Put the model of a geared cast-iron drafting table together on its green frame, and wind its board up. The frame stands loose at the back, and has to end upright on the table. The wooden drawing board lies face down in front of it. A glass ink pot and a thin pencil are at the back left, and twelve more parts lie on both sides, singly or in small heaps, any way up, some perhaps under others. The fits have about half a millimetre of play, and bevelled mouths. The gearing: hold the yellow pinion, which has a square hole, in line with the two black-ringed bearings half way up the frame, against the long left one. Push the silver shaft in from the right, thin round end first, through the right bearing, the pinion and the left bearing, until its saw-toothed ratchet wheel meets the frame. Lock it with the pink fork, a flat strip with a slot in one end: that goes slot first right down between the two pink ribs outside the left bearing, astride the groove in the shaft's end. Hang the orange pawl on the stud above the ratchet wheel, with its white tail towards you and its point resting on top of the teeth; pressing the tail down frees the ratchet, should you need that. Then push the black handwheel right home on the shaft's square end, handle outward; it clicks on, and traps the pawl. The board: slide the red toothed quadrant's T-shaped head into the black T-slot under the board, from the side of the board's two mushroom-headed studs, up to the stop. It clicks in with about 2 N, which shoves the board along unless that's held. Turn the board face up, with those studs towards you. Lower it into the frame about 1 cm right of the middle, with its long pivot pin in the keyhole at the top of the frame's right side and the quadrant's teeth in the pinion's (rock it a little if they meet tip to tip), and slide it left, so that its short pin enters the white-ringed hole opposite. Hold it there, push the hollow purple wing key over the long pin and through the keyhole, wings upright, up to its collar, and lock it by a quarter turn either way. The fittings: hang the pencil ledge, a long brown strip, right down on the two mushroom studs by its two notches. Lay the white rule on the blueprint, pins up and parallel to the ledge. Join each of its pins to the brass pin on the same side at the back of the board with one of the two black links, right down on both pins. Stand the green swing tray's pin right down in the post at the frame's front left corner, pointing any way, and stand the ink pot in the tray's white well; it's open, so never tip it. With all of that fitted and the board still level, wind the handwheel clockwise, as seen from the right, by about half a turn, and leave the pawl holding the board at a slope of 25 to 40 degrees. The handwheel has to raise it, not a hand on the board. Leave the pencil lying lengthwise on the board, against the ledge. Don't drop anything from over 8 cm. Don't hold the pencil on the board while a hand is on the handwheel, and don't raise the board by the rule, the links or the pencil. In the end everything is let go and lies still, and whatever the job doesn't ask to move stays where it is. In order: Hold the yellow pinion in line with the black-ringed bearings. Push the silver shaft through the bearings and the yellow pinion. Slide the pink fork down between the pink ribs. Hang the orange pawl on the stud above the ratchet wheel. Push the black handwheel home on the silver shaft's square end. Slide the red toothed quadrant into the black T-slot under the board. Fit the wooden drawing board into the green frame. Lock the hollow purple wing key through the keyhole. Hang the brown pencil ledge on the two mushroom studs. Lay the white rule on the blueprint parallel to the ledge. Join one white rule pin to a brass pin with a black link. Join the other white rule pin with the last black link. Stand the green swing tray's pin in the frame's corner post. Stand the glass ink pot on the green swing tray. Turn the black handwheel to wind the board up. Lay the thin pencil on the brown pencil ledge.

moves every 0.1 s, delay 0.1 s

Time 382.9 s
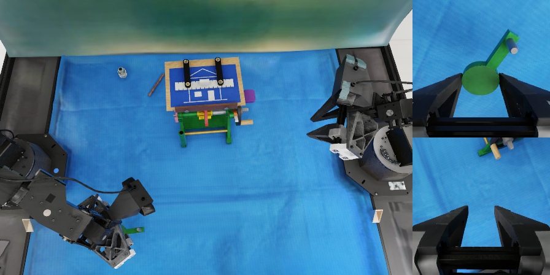C569 R555639310445582518531499595031 L450680260509600497562492422043

L534500516493493483490
L535499516493493482490
L534496517493493481490
L533494517493494481490
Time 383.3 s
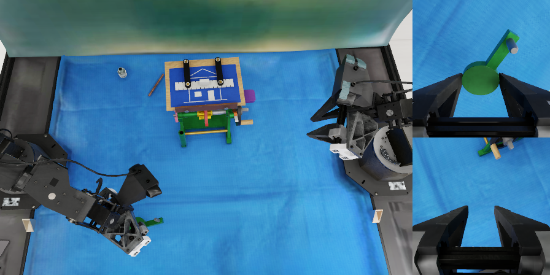C569 R555639310445582518531499595031 L463679265532594491564471428043

L531490518493494481490
L529489518493494481490
L528487519493495481490
L526484519494496480490
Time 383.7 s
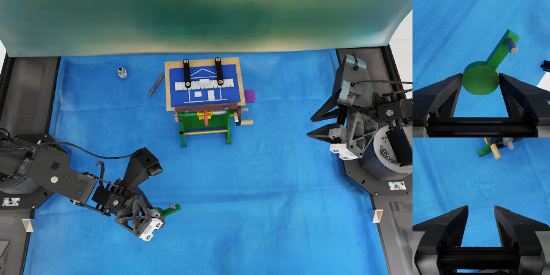C569 R555639310445582518531499595031 L475674270555583486559450436043

L524482520494496480490
L522480520494497480490
L519478520493497480490
L517476520493498480490
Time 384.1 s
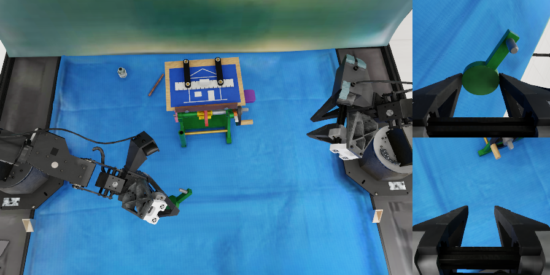C569 R555639310445582518531499595031 L484666276575565484547432444043

L513474519495500480490
L510472518495500479490
L506471518494499479490
L505470518494499479490
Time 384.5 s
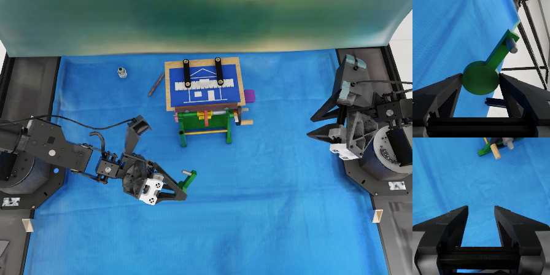C569 R555639310445582518531499595031 L488655282589542481528418451043

L501469518495500479490
L498468517495501479490
L493467517495501479490
L490467516494501480490
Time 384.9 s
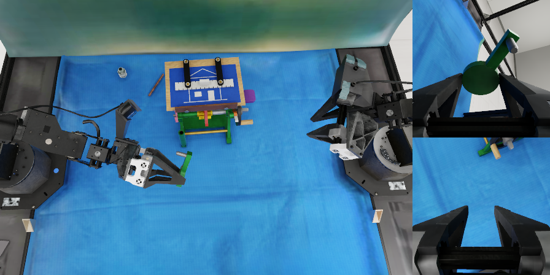C569 R555639310445582518531499595031 L489642287596516478505410456043

L487468514495501480490
L485470513495501481490
L485476511496501485490
L487483509497501488490
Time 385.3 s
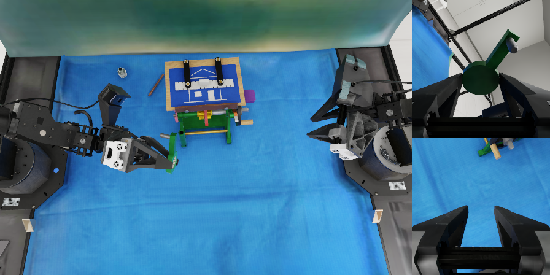C569 R555639310445582518531499595031 L484630290597492476483409461043

R491498492497497503500 L492493507498500494490
R482497484495494505500 L495500504
R473495477493492508500 L497504504
R469491473492491509500 L498505503
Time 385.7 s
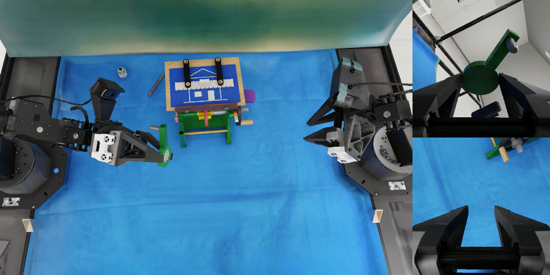C569 R552639307443581513528504596031 L483627291596486475477410462043

R468489472492491510500 L499505504
R467488471491492511500 L499505504
R467486471491492512500 L499504503
R467486471491492512500 L500504502
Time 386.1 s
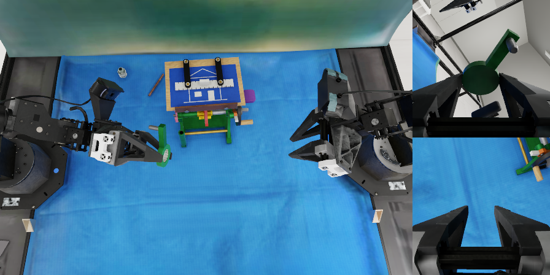C569 R541636296433574497516518597031 L482627291596486475477410463043

R467484472491493512500 L500502501
R466481472490494513500 L501502501
R467480473490495513500
R466479474490496515500
